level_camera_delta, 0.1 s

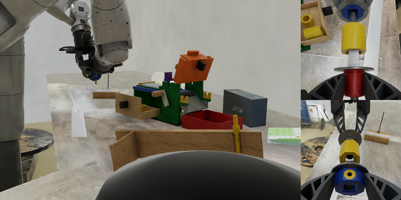R -198 132 1161, -37 42 83, 92 1 40, 36. L -248 132 1273, 21 86 -47, -92 0 -40, 26. Camera 294, 0 19 98, 100 0 0

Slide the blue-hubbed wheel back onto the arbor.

R498500503500500500487 L500500500500500500486
